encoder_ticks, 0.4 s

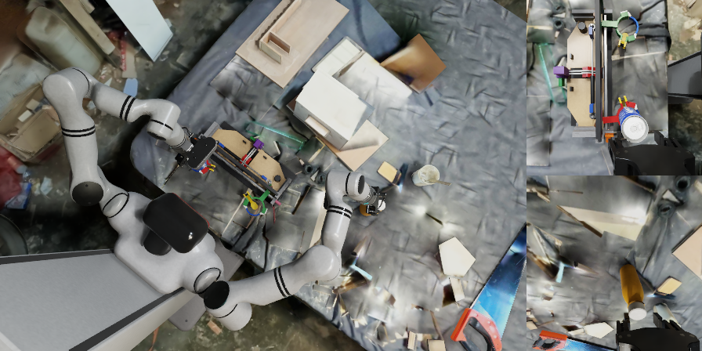R joints 80 60 -158 -53 -96 -78 84, 494 -422 192, 26 -44 -86, 87 50 0, 47. L joints -100 -43 155 111 -124 -73 -343, 238 148 208, 0 -1 -100, -100 0 0, 63. Camera 179 -200 1321, 14 11 -98, 63 -78 0
2953,2730,253,1445,951,1164,3008,47,914,1554,3817,3308,642,1213,-1850,63

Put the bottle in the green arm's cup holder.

2929,2756,247,1476,942,1196,2999,47,914,1554,3817,3308,642,1213,-1850,64
